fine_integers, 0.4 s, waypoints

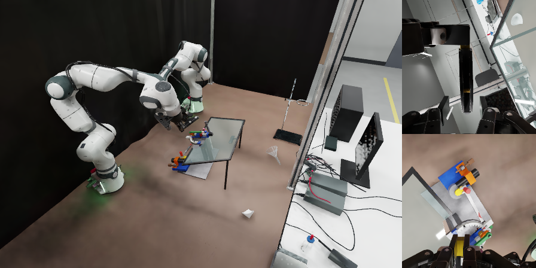R 332 -214 359, -1 38 -92, -91 37 17, 12. L 346 -125 388, 99 -14 -6, 0 38 -93, 46. Camera 954 -1103 1122, -39 70 -60, 88 48 0
33183,-21412,35860,-15804,24245,4941,1173,34571,-12540,38777,-8676,14964,-10020,4631

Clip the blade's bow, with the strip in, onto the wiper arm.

33193,-21409,35864,-15794,24259,4913,0,34493,-12728,38730,-8704,15001,-10023,4586
